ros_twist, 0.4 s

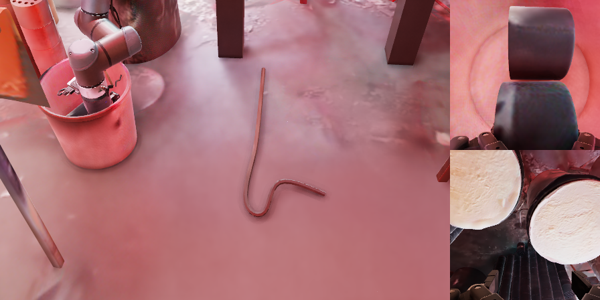R 373 -379 1159, 46 -1 -89, 3 100 0, 87. L -502 638 90, 5 1 -100, 87 -49 4, 75. Camera -1491 173 1205, 64 7 -76, 9 -100 -2

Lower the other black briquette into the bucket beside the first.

right_twist: {linear: {x: 0.000, y: 0.000, z: 0.000}, angular: {x: 0.00, y: 0.00, z: 0.00}}
right_gripper: {position: 0.088}
left_twist: {linear: {x: 0.001, y: 0.000, z: 0.004}, angular: {x: 0.00, y: 0.00, z: 0.00}}
left_gripper: {position: 0.035}
